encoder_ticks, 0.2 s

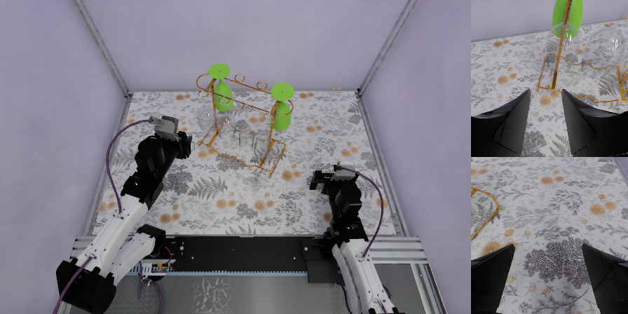R joints 2 15 1 3 4 0, 250 -306 105, 98 -3 -19, -3 -100 2, 90. L joints -19 48 39 0 -2 -4, 313 200 248, 95 -28 -15, -27 -96 4, 41. Camera -169 19 940, 50 1 -86, 1 -100 -1
2076,2224,2064,2079,2095,2046,90,1830,2596,2487,2053,2026,2004,41

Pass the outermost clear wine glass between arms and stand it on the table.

2076,2224,2064,2079,2095,2046,90,1798,2687,2591,2102,2046,2032,40
